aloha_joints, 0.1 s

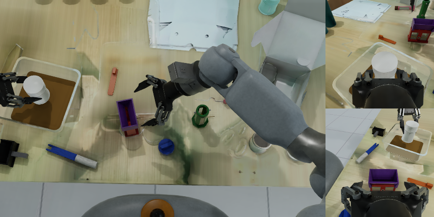R joints -8 60 -43 75 23 -14 -63, 472 62 114, -17 69 -71, 97 25 1, 101. L joints -22 -27 98 -62 -66 -16 53, 529 364 91, 28 -66 -70, -92 -39 -1, 57. Camera 91 -19 1251, 32 1 -95, 3 -100 0
[-0.391, -0.476, 1.714, -1.087, -1.160, -0.278, 0.929, 0.56, -0.131, 1.050, -0.743, 1.315, 0.397, -0.240, -1.106, 0.99]

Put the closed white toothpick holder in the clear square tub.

[-0.299, -0.532, 1.716, -1.008, -1.191, -0.340, 0.908, 0.21, -0.129, 1.050, -0.744, 1.314, 0.396, -0.242, -1.107, 1.00]
